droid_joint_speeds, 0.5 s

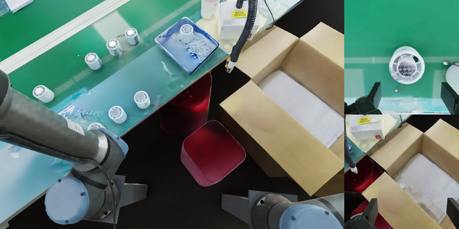R joints -73 -55 -111 -76 82 14, 379 -370 425, 48 -1 -88, 0 -100 1, 87. L joints -22 -102 -113 -56 90 23, 311 729 100, 0 0 -100, 70 -71 0, 78. Camera 69 2 763, 33 9 -94, 11 -99 -6

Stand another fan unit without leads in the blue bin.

[0.00, 0.00, 0.00, 0.00, 0.00, 0.00, 0.00, 0.13, 0.48, -0.31, -0.17, 0.00, 0.13, 0.12]
